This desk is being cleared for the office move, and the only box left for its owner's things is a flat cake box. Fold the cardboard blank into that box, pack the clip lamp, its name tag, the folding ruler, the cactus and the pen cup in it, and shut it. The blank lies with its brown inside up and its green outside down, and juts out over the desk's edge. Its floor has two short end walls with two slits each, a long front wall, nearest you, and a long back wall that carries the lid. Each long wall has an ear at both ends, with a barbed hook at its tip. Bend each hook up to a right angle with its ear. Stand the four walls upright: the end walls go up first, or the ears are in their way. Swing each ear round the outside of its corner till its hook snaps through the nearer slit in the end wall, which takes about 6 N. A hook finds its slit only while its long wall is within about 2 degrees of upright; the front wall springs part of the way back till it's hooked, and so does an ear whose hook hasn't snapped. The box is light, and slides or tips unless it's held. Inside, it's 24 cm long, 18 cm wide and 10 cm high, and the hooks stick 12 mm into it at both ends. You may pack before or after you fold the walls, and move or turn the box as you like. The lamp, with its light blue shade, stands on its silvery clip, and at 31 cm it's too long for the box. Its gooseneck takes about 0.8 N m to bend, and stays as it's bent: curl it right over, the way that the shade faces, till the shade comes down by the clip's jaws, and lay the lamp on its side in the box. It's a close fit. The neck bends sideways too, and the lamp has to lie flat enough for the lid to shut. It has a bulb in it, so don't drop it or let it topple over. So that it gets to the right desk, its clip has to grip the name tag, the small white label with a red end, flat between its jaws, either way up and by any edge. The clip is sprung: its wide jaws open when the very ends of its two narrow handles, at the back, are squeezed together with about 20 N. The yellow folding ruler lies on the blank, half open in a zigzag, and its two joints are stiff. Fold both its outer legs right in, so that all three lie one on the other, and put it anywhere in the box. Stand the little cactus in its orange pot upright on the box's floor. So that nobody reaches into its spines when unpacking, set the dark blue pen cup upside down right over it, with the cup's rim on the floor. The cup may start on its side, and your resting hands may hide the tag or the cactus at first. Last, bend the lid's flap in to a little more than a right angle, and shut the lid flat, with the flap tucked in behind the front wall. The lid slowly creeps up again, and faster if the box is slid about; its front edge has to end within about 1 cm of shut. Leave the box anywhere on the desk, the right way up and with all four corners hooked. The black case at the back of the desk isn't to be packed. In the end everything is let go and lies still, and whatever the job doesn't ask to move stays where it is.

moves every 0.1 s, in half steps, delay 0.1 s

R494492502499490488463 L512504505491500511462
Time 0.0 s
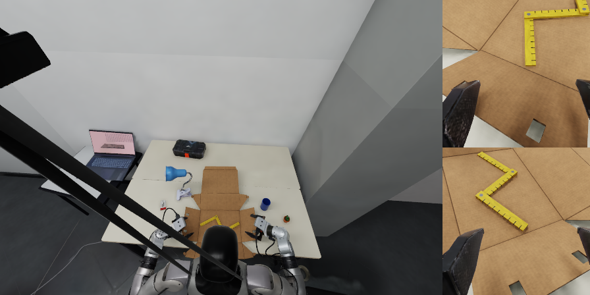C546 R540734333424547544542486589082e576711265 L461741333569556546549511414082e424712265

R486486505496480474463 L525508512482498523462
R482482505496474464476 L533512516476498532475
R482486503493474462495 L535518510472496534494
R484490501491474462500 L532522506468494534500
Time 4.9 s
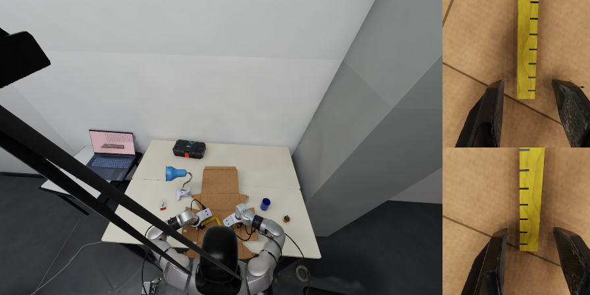C546 R526755341490599496454499589040e562695310 L476756340528594517549502413041e431699307

R504508496 L502504498
R506508496 L502504496
R504508496 L502504496
R504504496 L502504498
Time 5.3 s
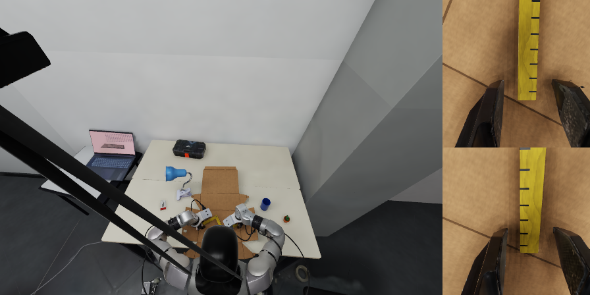C546 R526756341490599496454499589040e562696310 L476757340528595517549502413041e431700307

R504504496
R502504496
R504504496
R504504496
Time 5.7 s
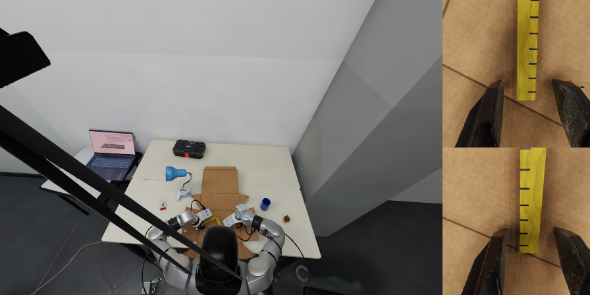C546 R526756341490599497453498588040e562696310 L476757340528595517548502412041e431700307

R502504496
R502504496
R502504496
R502504496
R502504496
R502504496500502498460 L500500498500500500460
R502504496500502498460 L500500498500500500460
R503504492496500498474 L496500502500498502473
R503504490494500498485 L494500500498498502485
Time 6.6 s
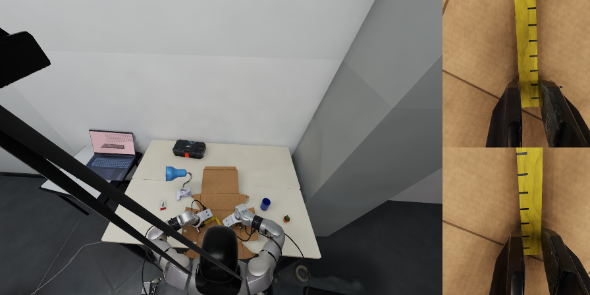C546 R525755342490599499454496589016e562696310 L477757339529594517548501412015e431700307

R503504490494500498485 L494500500498498502485
R505504492496500498485 L496500500500500502485
R505504492
R505504492
R505504492
R505504492
R505504492
R505504492
R506504494
R506504494
R506504494
R506504494
R506504494
R504504494
R506504494
R506496494 L498492500
R504488494 L498484500
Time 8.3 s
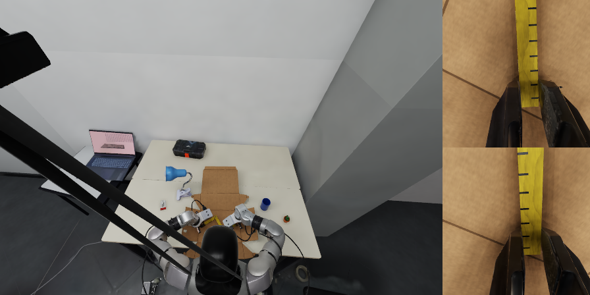C546 R525755342490599499453496588015e562696310 L477757339528594517548501412015e431700308

R501480492494504502490 L502478504500502498490
R498474496496508506490 L511474513504504494490
R492470497495516516490 L522472529507512489490
R481470493494522524490 L533472536511520485490
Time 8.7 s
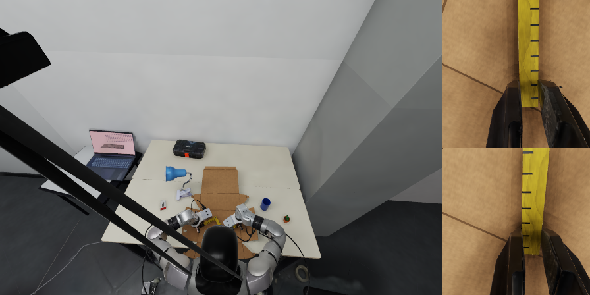C546 R526754338489599493457501590015e564695309 L477754339529595514546499411015e431698308

R472470496492524533490 L539478537511526483490
R462470501494522536490 L544482535511528481490
R458474505497522538490 L554484532512530477490
R457476509499522540490 L560484528510530475490
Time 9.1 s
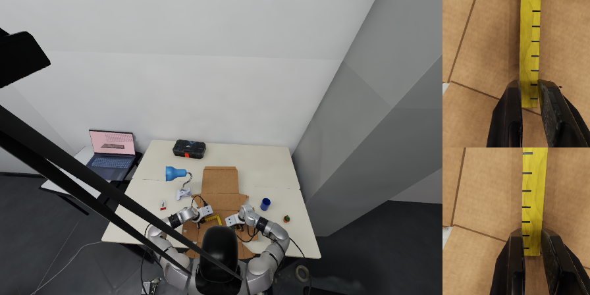C546 R525753335473595488472504596015e567697306 L480753345536592514535500407015e432696310

R457478513501522540490 L563484520510532473490
R459476521505522540490 L563484516508534473490
R462478529506524536490 L563484508508536475490
R464476535508526534490 L560488502505536480490
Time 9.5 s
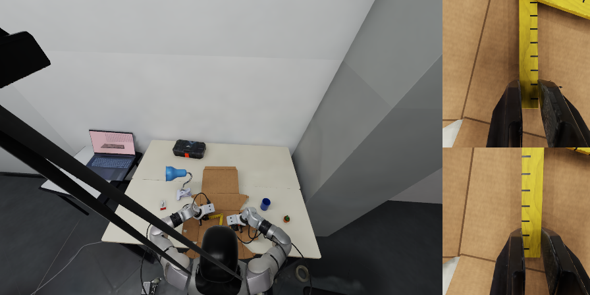C546 R521754333454588488485506599015e569700303 L486752348547588512522501403015e434697311

R465478542512530523490 L560492494503538484490
R471480548513532515490 L559492488501540486490
R481480545513526507490 L547492485499534490490
R491488539512518505490 L535500484497524492490
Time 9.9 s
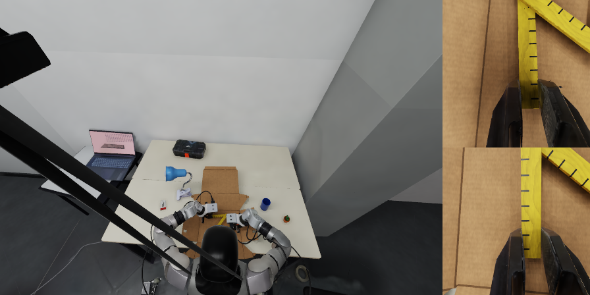C546 R517754335445583494498506600015e568703301 L491752350551586506507503400015e437698313

R496494536514512503490 L527506482497516492490
R498494536514510503490 L525504482497514492490
R500494532514506501490 L523506482495510492490
R502498530514504501490 L521508485495506492490
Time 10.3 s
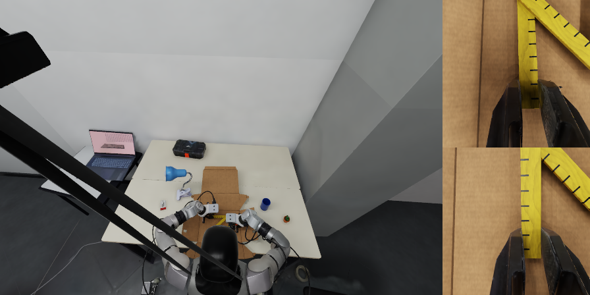C546 R516755335444583495500506600015e568704301 L492754350552585505504504400015e438698314

R502502526514500501490 L517512485496504494490
R502502524512500499490 L517512483496504494490
R501500520510502499490 L517510483496504494490
R501500518506506498490 L517508481494506494490
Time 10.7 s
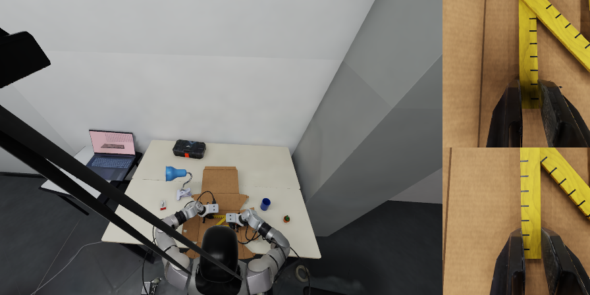C546 R516755337443582496497503600015e568704301 L492754350553585506505504400015e438699314

R501498516506506500490 L517504483494506496490
R501498516506506500490 L517504481494506496490
R501498516506506500490 L517504481496506496490
R503498516506506500490 L517502483496506496490
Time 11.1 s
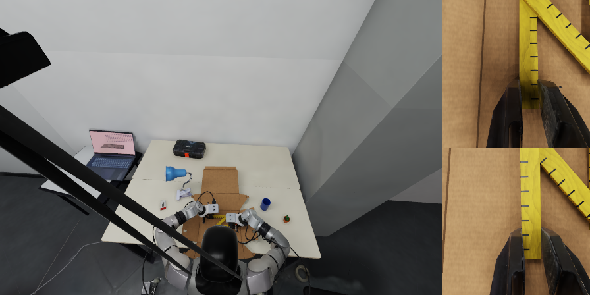C546 R516755337443582496497502600015e568704301 L492755350553585506506504400015e438699314

R503498516506504500490 L517502483496506496490
R503498514506504500490 L517502483496506496490
R503498512506504500490 L515504483494506496490
R505498510 L513502485496506496490
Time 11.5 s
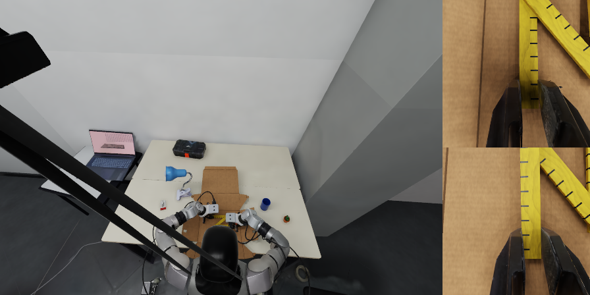C546 R515755337442582498498501600015e567704301 L492755350553585507506505400015e438699314

R505498510 L511502485496506496490
R507498510 L511502485496506496490
R507498510 L511502485496506496490
R507498510 L511500487496506496490
R507498510 L509500487496506496490
R505498508 L509500487496506496490
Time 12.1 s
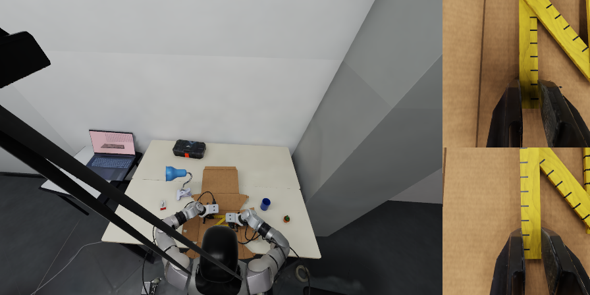C546 R515755337442582498498501600015e568704301 L492755350553585507506504400015e438699314

R505498508 L509500487496506496490
R505498508 L509500487496506498490
R505498508 L507500487496504498490
R504498506 L503500490
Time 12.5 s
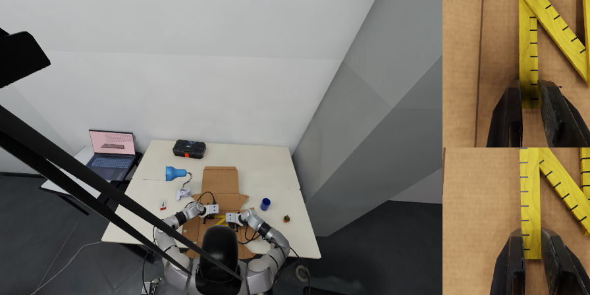C546 R515755338442582499499501600015e568704301 L493755349554584506505504400015e438700314

R504498506 L502500494
R504498506 L502500496
R504500506
R504500506 L496500502
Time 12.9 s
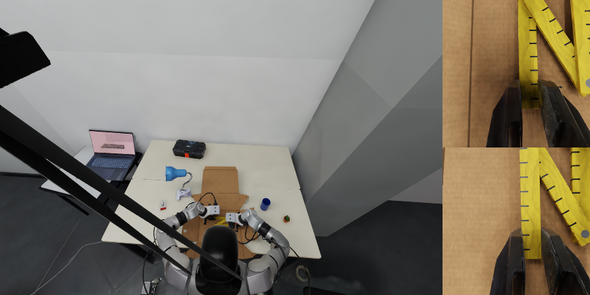C546 R515755338442582499499500600015e568704301 L494755348555584503502502400015e439700314

R502500504 L496500502
R502500504 L496500504
R502500504 L494500504
R502500504 L494500504
R502500504 L494500506
R502500502 L494500506
L494500504
L494500504
L496500504
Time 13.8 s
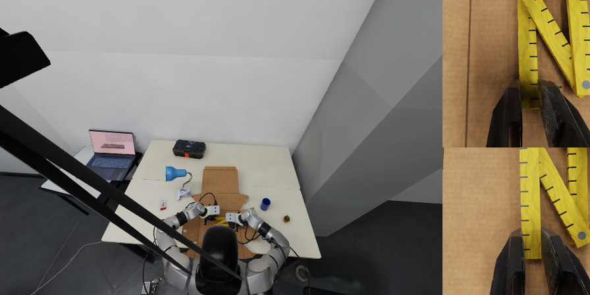C546 R515755338442582499499500600015e568704301 L495755347555583502502502400015e439700314

R502500502500500498514 L496500504500498502514
R502500502500500498509 L496500504500498502508
R500498498498500500506 L497500508502498500506
R479494481494490506500 L507492516508500497500
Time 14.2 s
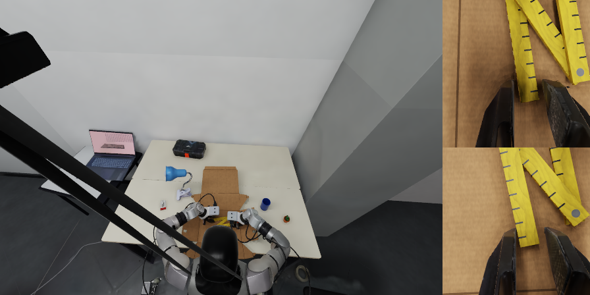C546 R519756341446584504505498600024e568704301 L493756346553585500502498400023e438700313

R479494481494490506500 L509492511508500495500
R485496487496492506500 L507492508
R489478493498496504500 L506470506
R494460496 L500450504
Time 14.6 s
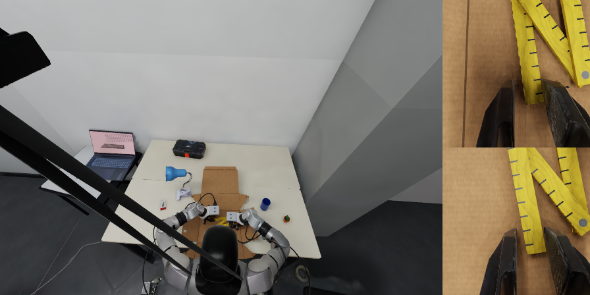C546 R517755339444583501501499600024e568703301 L494755347555584502502501400023e438699313

R492458503499500508540 L485436509513496507540
R487466509499502516540 L473436514523494514540
R479478513500502524540 L463440519532490522540
R475486516500502530521 L459440521536490524520
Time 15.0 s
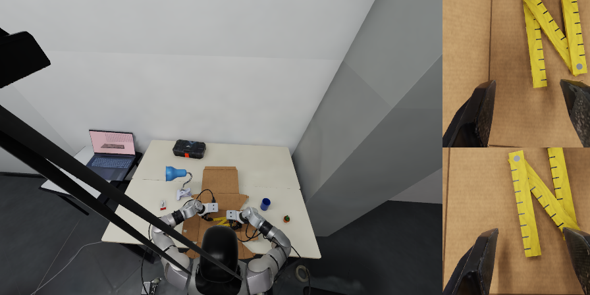C546 R515749340438579501501500600069e568703301 L489744350548587514505514401067e434693312

R473490516500502532509 L455440523538490523508
R473490518500502532500 L453440523538490523500
R473488520500502532500 L456440525538490523500
R473490520500502532500 L452438527540488525500
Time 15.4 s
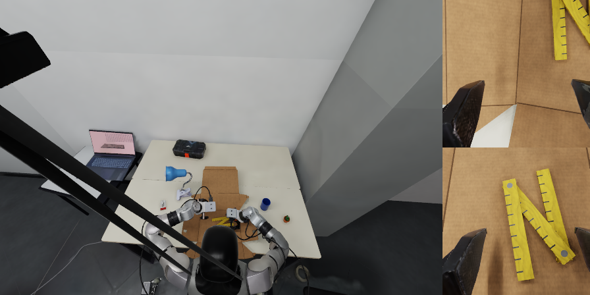C546 R510749342426568501501500600077e567706301 L483735353537587533507532406075e431687311

R485492513502502522500 L450438529542488525500
R494496506501502510500 L448438530542488525500
R500496502 L448438532542488525500
L448436532540488525500
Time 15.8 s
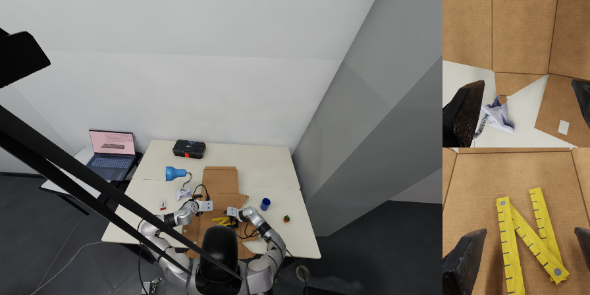C546 R507748343419559501502500600077e565709301 L475725358522581554506554416075e429681308

L446438530540486525500
L446438530540486525500
L446440530540486527500
L444438530540486527500
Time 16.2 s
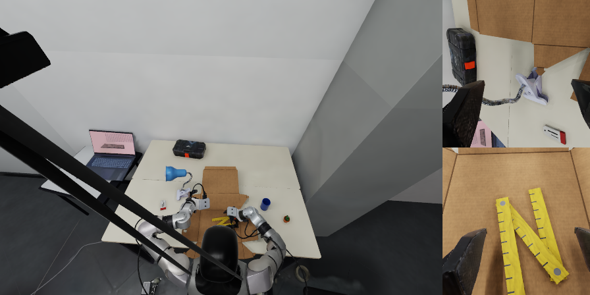C546 R507748343419559501502500600077e565709301 L467714362508569572502572431075e428677307

L444436530542486527500
L442436528542486525500
L450440527540488523500
L453448523534490522500
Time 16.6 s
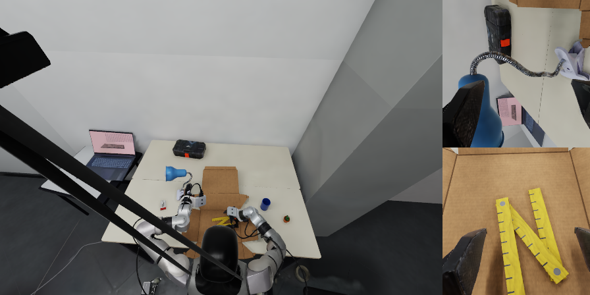C546 R507748343419559501502501600077e565708301 L459704367494550586494586450075e427674305

L463456521527492518500
L473470514519494513500
L479476511515494509500
L479476511515494509500
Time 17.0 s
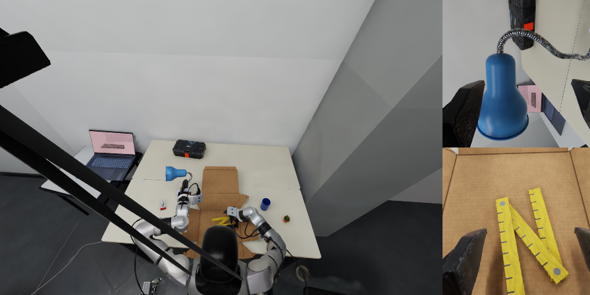C546 R507748343419559501502501600077e565708301 L454698370488537592488591461075e427673304

L479472511517494509500
L479476511515494509500
L481478509513494507500
L481478509513494507500
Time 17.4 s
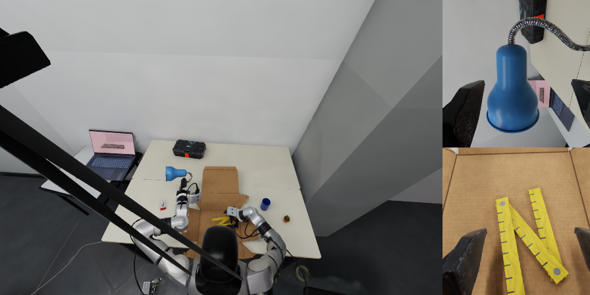C546 R507748343419559501502501600077e565708301 L452695371485531594485593467075e427672303

L481478509513494507500
L483480509513496507500
L486484507510496505500
L490490505506498504500
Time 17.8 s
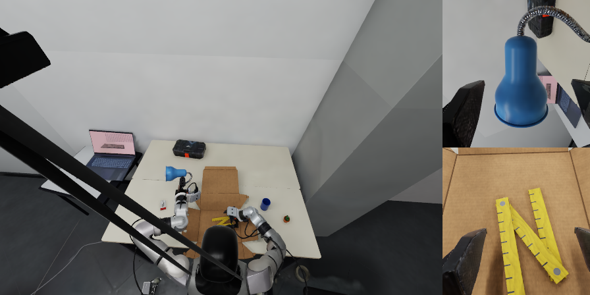C546 R507748343419559501502501600077e565708301 L450692372482526595483594471075e427672303

L494494502
L494496502
L496496502
L496496502
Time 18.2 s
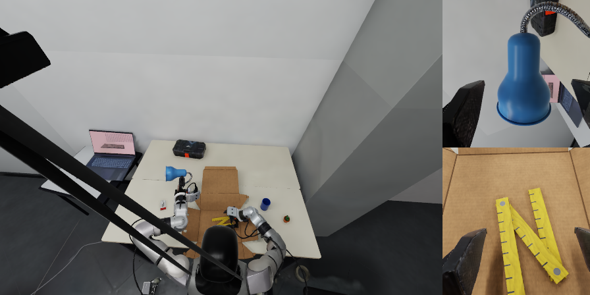C546 R507748343419559501502501600077e565708301 L449692373482524595482595473075e426672303

hold
hold
hold
hold
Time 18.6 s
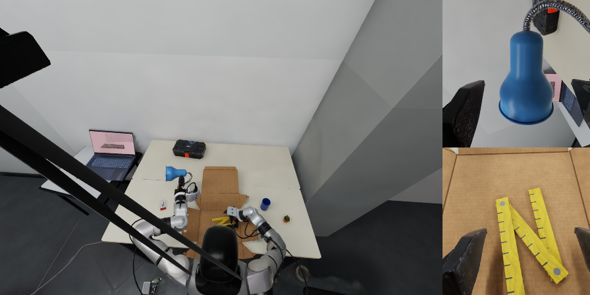C546 R507748343419559501502501600077e565707301 L449691373481523595482595473075e426672303

Re509474511
Re514448523
R500504498
R497510492
R500504500
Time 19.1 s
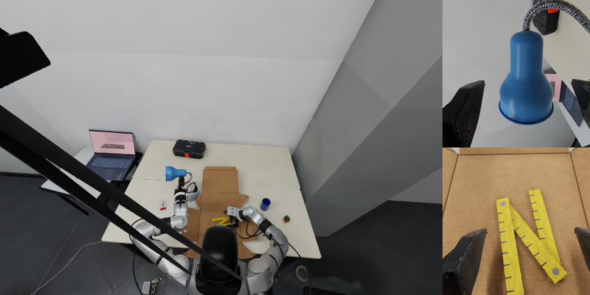C546 R507748342419559499501502600077e566703303 L449691373481523595482595473075e426672303

R505494510
R505492512
R503494508
R502498504
